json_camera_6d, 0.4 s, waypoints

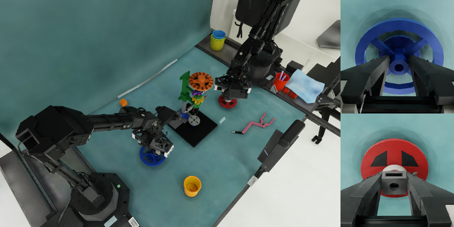R 266 -75 1038, 0 60 80, -99 -10 8, 25. L -64 144 872, -1 60 80, 84 43 -32, 22. Camera 824, 0 -60 -80
{"right": {"position": [0.266, -0.075, 1.038], "rotation": [-0.126, 0.797, -0.591, -0.992, -0.099, 0.078], "gripper": 0.025}, "left": {"position": [-0.064, 0.144, 0.872], "rotation": [0.537, -0.671, 0.511, 0.843, 0.432, -0.320], "gripper": 0.022}}

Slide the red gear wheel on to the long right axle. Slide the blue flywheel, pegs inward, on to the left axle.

{"right": {"position": [0.248, -0.095, 0.985], "rotation": [-0.183, 0.639, -0.747, -0.971, -0.236, 0.036], "gripper": 0.010}, "left": {"position": [-0.057, 0.112, 0.836], "rotation": [0.524, -0.787, 0.326, 0.836, 0.402, -0.372], "gripper": 0.007}}
